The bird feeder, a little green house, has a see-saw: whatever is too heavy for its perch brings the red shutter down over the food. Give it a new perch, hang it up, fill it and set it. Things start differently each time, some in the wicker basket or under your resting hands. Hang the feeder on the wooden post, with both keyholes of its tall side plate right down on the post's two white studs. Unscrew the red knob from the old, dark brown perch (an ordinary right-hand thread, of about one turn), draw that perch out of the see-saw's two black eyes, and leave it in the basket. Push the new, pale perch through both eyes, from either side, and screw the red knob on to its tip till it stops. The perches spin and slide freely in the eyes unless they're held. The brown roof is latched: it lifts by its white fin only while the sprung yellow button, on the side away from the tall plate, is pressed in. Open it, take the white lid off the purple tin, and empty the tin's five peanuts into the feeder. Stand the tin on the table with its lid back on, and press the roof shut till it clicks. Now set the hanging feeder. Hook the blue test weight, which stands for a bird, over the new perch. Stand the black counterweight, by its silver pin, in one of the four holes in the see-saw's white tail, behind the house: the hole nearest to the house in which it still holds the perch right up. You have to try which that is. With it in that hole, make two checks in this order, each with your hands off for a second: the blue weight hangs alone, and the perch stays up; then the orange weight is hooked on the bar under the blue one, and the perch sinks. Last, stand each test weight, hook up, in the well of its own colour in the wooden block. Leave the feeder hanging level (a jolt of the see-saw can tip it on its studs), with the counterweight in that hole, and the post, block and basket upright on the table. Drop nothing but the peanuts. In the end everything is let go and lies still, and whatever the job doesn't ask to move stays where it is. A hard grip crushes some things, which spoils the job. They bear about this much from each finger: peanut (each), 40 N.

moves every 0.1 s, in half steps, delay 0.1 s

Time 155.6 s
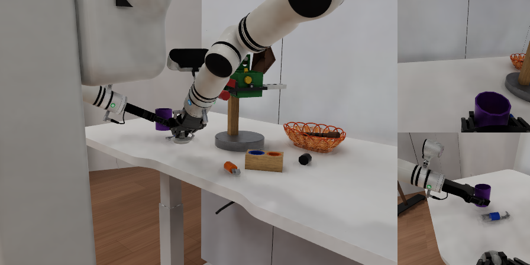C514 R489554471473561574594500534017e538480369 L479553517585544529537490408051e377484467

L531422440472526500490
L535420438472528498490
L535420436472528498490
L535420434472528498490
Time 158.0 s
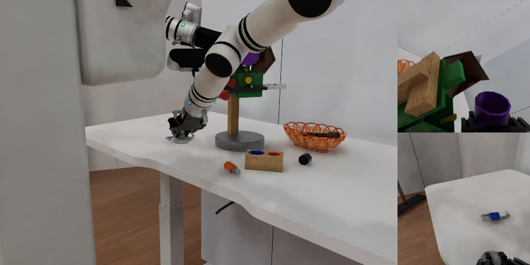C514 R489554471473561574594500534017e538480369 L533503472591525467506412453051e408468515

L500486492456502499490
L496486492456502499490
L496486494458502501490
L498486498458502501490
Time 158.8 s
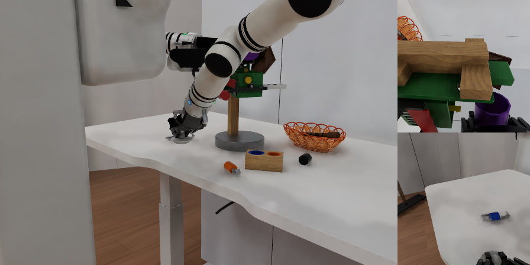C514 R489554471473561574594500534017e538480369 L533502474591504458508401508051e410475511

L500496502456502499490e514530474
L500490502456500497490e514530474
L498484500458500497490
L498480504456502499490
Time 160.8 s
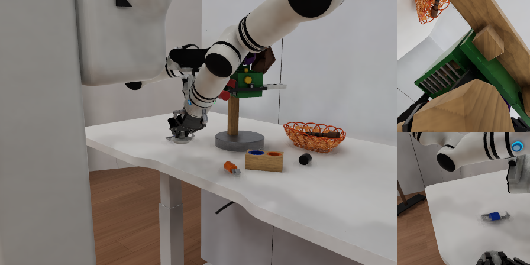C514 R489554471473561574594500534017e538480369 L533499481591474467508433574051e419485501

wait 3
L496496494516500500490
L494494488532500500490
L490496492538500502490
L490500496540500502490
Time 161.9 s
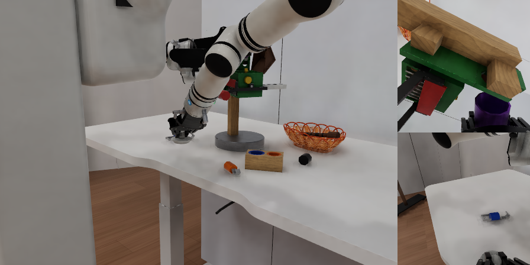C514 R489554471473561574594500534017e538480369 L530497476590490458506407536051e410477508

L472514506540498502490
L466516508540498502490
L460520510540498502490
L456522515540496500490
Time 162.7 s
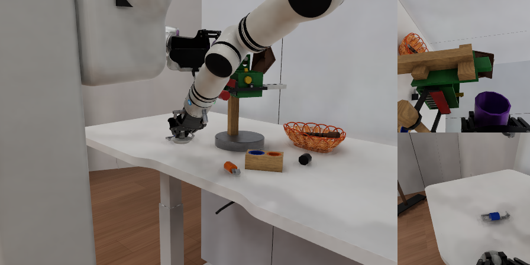C514 R489554471473561574594500534017e538480369 L515503478591513461505402480051e392469510

L456530519538496502490
L456528517538496502490e450490475
L456528519540496502490
L456528519540496502490
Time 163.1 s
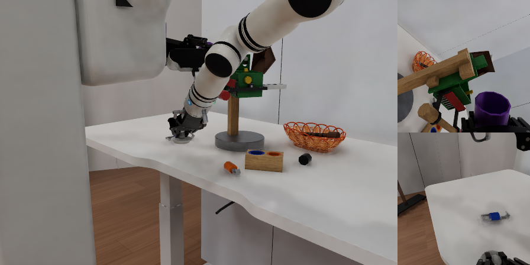C514 R489554471473561574594500534017e538480369 L507508481592523468506412453051e383466506

L456532521538496502490
L456534523538498502490
L456536523538496502490
L456534521538496500490
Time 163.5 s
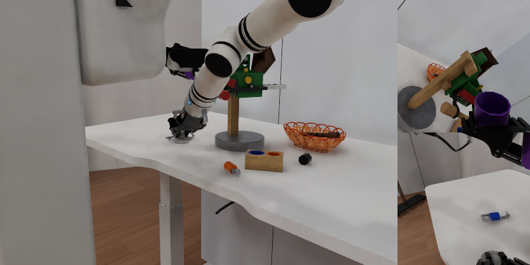C514 R489554471473561574594500534017e538480369 L499515485592531477506429430051e374465499

L456534519538496500490
L458534519538496500490
L460536516538496502490
L460538516536496502490
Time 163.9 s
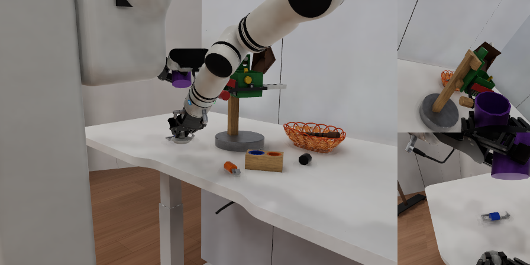C514 R489554471473561574594500534017e538480369 L490522488593535489507453412051e368467488

L460538516536498500490
L458542517536496500490
L458540515536496500490
L460538514534496500490
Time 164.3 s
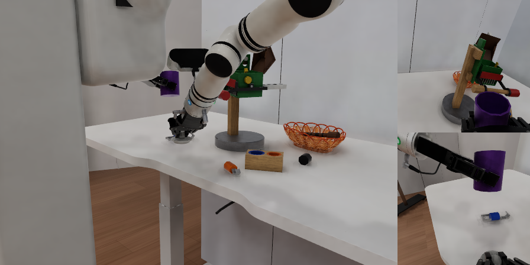C514 R489554471473561574594500534017e538480369 L482529492593536500508480402051e365470474

L460548518526496502490
L462558520516498502490
L470548516510498502490
L476546516e522526482
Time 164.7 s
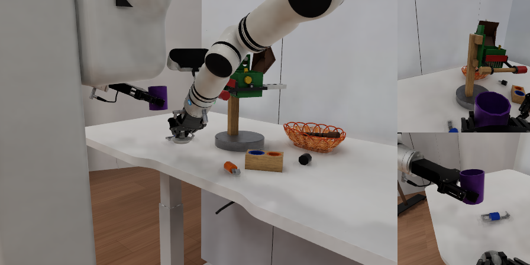C514 R489554471473561574594500534017e538480369 L475538496593537506509494401051e366475463

L474552518502500502490
L472560522504500504490
L484538514
L488532512
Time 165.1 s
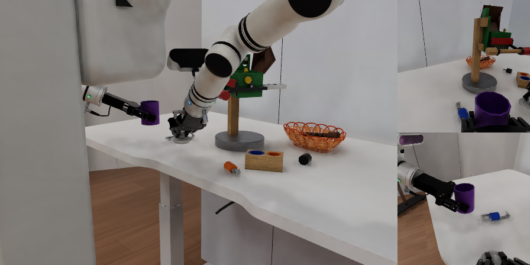C514 R489554471473561574594500534017e538480369 L469550500592539508510497401051e371480463

L488528512502502500490
L488528512
L492522510
L494518508
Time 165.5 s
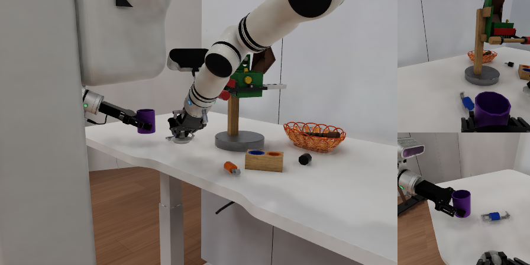C514 R489554471473561574594500534017e538480369 L466556502591540508509498400051e374482465

L496512508
L498510506502500500490
L498510504
L498508504
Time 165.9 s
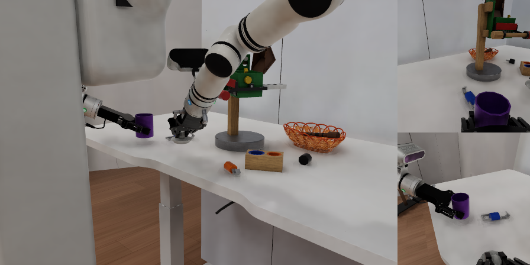C514 R489554471473561574594500534017e538480369 L465559503591540508509499400051e376484466

L498508504
L498508504
L498506504
L500502504
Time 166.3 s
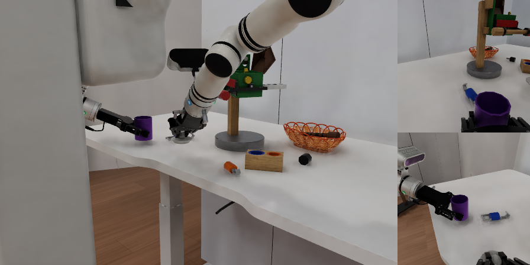C514 R489554471473561574594500534017e538480369 L464560503591540508509499400051e377485467

hold
hold
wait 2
L502504502
L502508502500500496490
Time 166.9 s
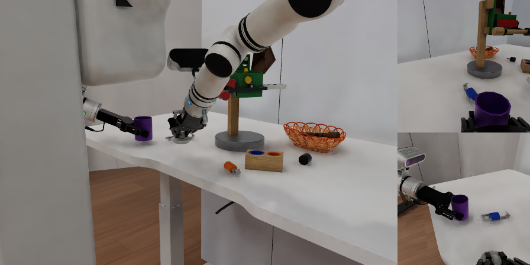C514 R489554471473561574594500534017e538480369 L464561504591540508509499400051e377485467

L504510502
L506508502500500494490
L506504502
L504506500
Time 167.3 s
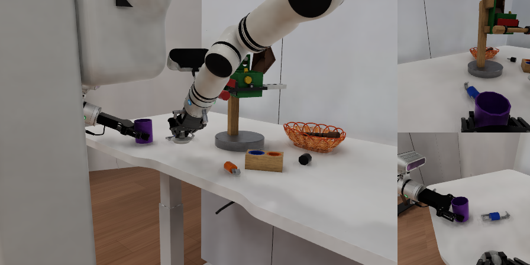C514 R489554471473561574594500534017e538480369 L464563504592537508509499400051e381487469

L502506500
L500510500
L502508500
L502506500
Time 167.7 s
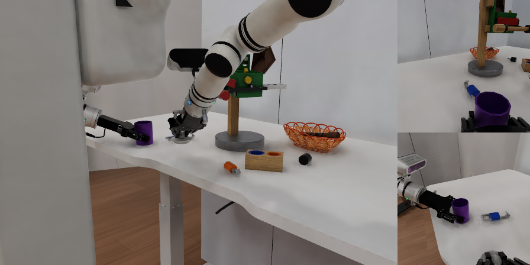C514 R489554471473561574594500534017e538480369 L464564504593536508509499400051e382488470

L500500500
L500500500
hold
L496504498
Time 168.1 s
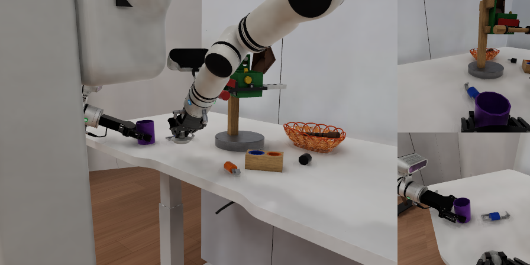C514 R489554471473561574594500534017e538480369 L465563505593536508509500400051e383489470

L496502498
L496502498
L496502500
hold
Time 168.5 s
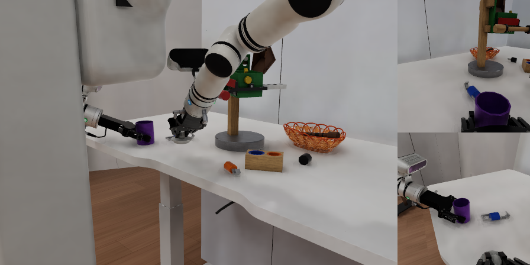C514 R489554471473561574594500534017e538480369 L465564504593537508509499400051e383489470

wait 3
L500502500500500498514
L500502500500500498514
L504502502500500500512
L504498500
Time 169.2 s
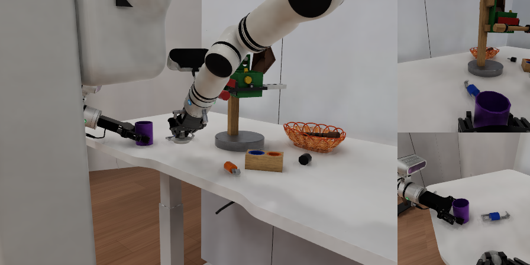C514 R489554471473561574594500534017e538480369 L465564505593536508509499400062e382488470

L478488496
L454476495
L438472497
L438472495
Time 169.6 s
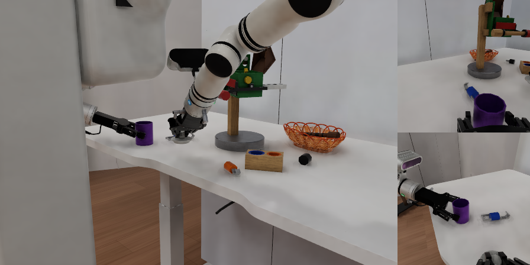C514 R489554471473561574594500534017e538480369 L458560504593536508509499400063e378485470

L460456494490512504500
L482438494482526508500
L500436502484528514470
L510446504486524520470
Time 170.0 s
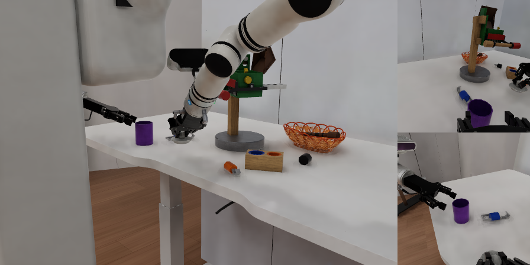C514 R489554471473561574594500534017e538480369 L454549502591540492497487401054e370476475

L522468508488516528480
L528486516492510536495
L532494518494508538500
L534494522496508538500e523440596
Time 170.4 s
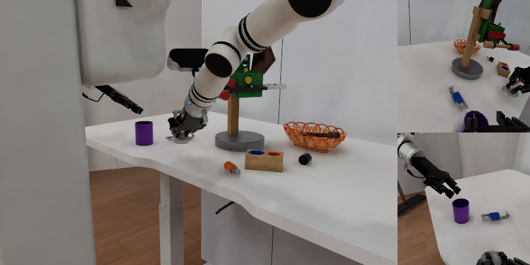C514 R489554471473561574594500534017e538480369 L460544503579558480494474403034e367463490

Re492506492 L536494524496510538500e545440605
Re492506492 L538494522498510538500
L538496524498508536500
L540496524500506534500
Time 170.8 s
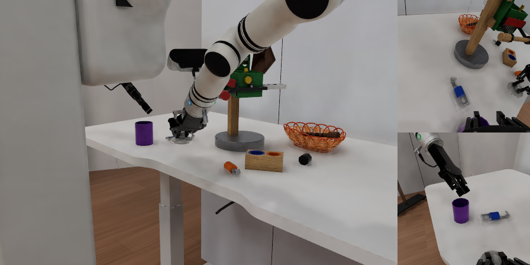C514 R489554471473561574594501534017e537480368 L467545505558576473500466406034e378451509

L540504524500500534500
L542508521502498534500
R480488520498494500490 L538514518502496534500
R462476540498490500490 L538516512502494530500
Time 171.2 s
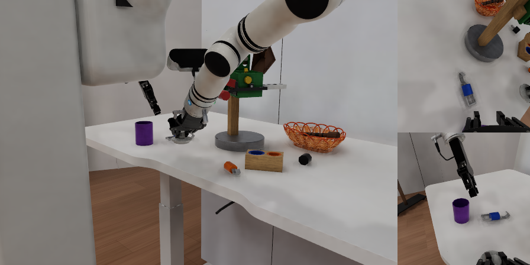C514 R489553472472562573594500535017e538480371 L472547508538589473514466407034e397443522

R462476536502490500490e507502548 L530510506502498520500
R462480532500490500490e503500546 L528512504502496520500
R460478540498490500490 L526520506502490528500
R464476538500490500490 L528514504502496522500
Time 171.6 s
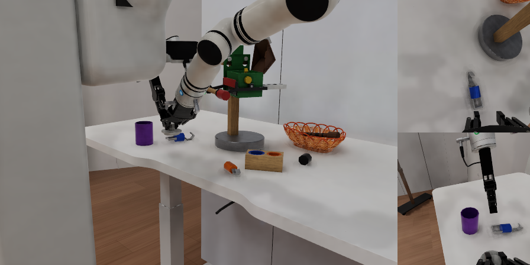C514 R480548480466562571591501542017e540479382 L477551510522595476527471408034e414443525

R466482536500490500490 L530514502502494522500
R463482544500490498490 L526522504500488530500e594530483
R468482534502492500490 L526514498500496520500e568528483
R472488534500494500490 L526516494500494522500
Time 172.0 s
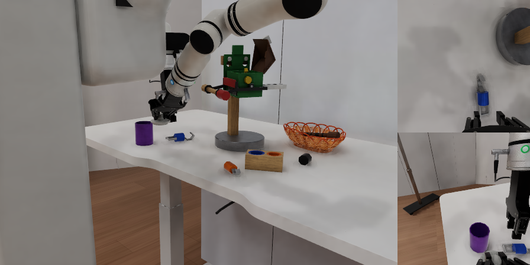C514 R473545487462562569588500548017e540477393 L481554511509597478536476410034e429446523

R474496540 L522522504500488532500
R472490532500496500490e484502534 L528512494498494520500
R480500526 L514504482498500506500
R486504530 L502500494
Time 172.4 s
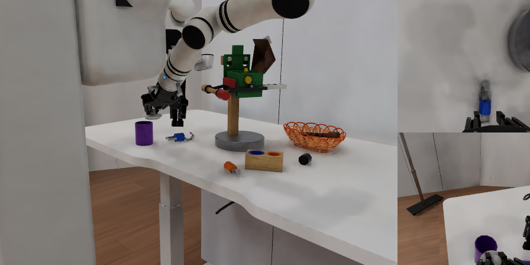C514 R469544494461562568587500550017e537477402 L485557511496597478544482412034e444450517

R480500530
R486500518 L500498504
R490500514
R492502516
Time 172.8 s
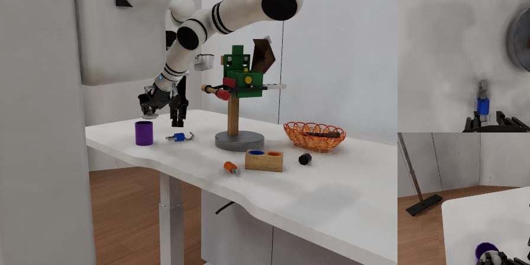C514 R466544499461562568587500550017e534477406 L485557511496598478544482412034e444450517

R490500516
R492500514 Le498510498
R494500512 Le498510498
R494500510 L496504496
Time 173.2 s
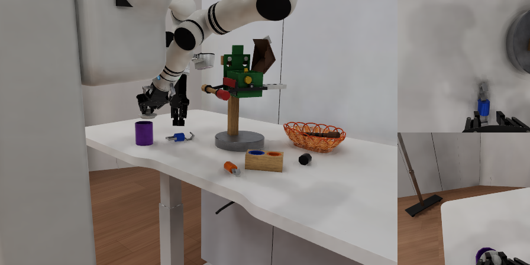C514 R464544501461562568587500550017e533477409 L485557512496598479544483412034e444451517

R494500510 L498502498
R494500510
R496500508
R496498504
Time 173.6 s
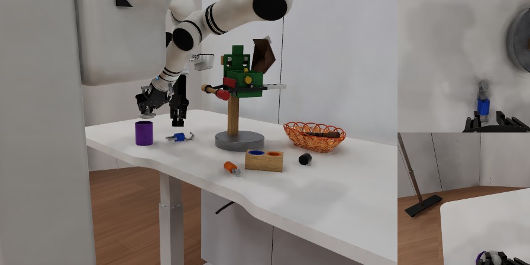C514 R463544503461562568587500550017e532477410 L485557511496598478544482412034e443451517

hold
hold
hold
R498504502
R496508506
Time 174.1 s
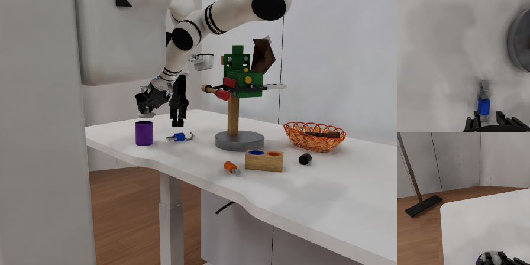C514 R463544503461562568587501550017e531477411 L485557511496598479544482412034e443451517

R494508506
R494508506
R494508506
R494510506
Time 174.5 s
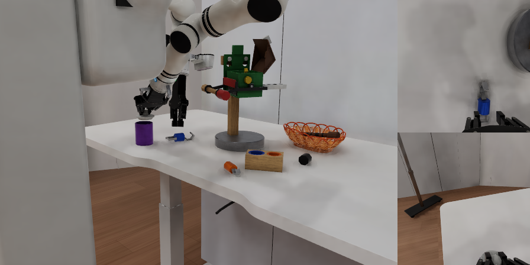C514 R462546505461562568587501549017e529477412 L485557511496598479544482412034e443451517

R492510506
R494510506
R496506504
R496508500
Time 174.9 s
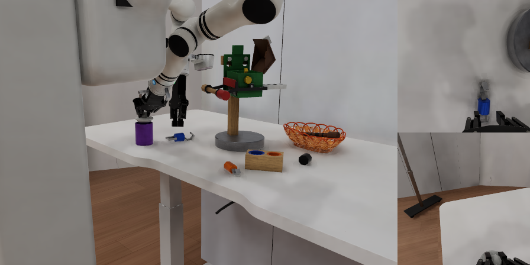C514 R461548506461562568587501549017e527478413 L485557511496598479544482412034e443451517

R498512500
R500514498
R502514498
R500512498
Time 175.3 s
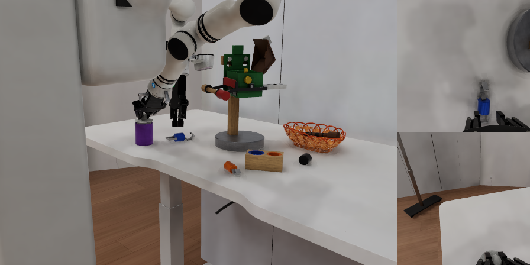C514 R461550506461562568587501550017e527479413 L485557511496598479544482412034e443451517

R500508498
R500504498
R502504498
R502504498
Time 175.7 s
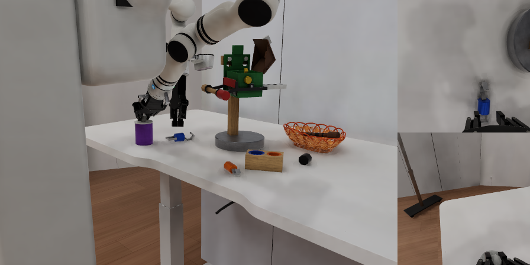C514 R460550506461562568587500550017e526479413 L485557511496598479544482412034e443451517

R502504498
R502504498
R500500500
hold
R500498500
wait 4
R502498502500500500518
R502498502502500500518
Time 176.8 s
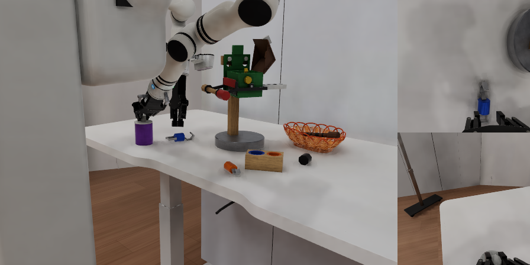C514 R460550506461562568587501550018e526479413 L485557511496598479544482412034e443451517

R500500500502500500516
R498500500
hold
hold
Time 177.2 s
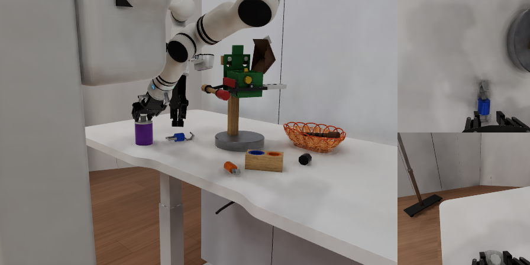C514 R460550506461562568587500550034e528478412 L485557511496598479544482412034e443451517

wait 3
R512472482
R524444462
R546442469498490488500
R562454483496480474500
R564452493496474468491
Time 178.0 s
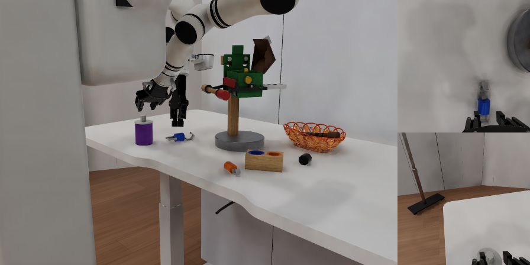C514 R468539501461565565583494556034e537467413 L485557511496598479544482412034e443451517

R558452489494472470491
R560450491496474470494
R560448491496474470500
R558448491496474472500
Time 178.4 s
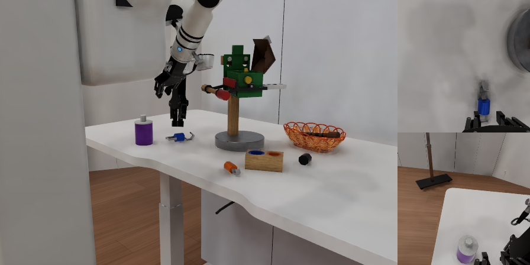C514 R479530498464576554567481572026e542439423 L485557511496598479544482412034e443451517

R560444495496474472500e472370514
R560442495496476472500
R562440489492478472500e524466468
R564432487492476470500e530480462
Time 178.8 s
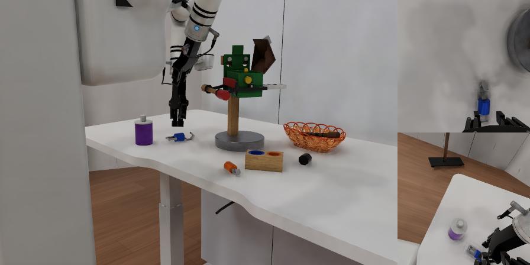C514 R491520497472584547545468584026e540419424 L485557511496598479544482412034e443451517

R558438485490478476500
R560450487492478474500
R558446491494478474500
R558444491496476472500
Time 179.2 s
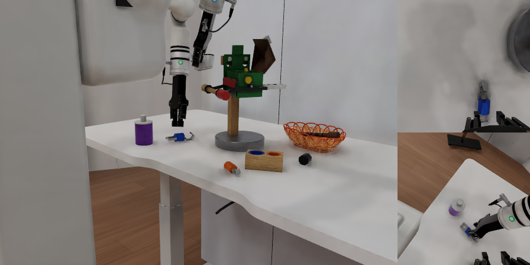C514 R503508495481591538523466591026e543415420 L485557511496598479544482412034e443451517

R558444493496476472500e496478494
R558446491494476472500e494480496
R558446493496476472500
R558448495496476472500
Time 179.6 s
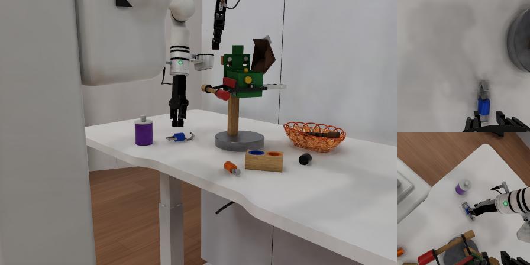C514 R513499494492594533501467594026e542410419 L485557511496598479544482412034e443451517

R558448497496476472500
R558454497494476472500
R560458497492478472500
R560476495488486472500
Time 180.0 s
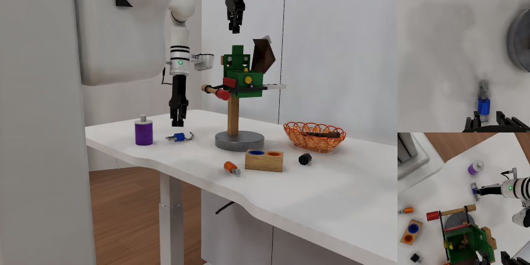C514 R527488493507596529475474593026e538406420 L485557511496598479544482412034e443451517

R554494493484494476500
R542502493486496482500
R534506494488498486500
R528508494490500488500
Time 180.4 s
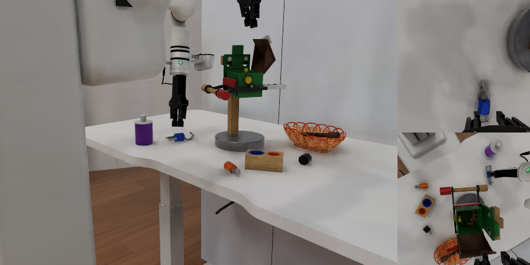C514 R536487493519596520469486594026e533405424 L485557511496598479544482412034e443451517

R522508494492500490500
R518506494494500492500
R516506496494500492500
R512504496494498494500e494514512
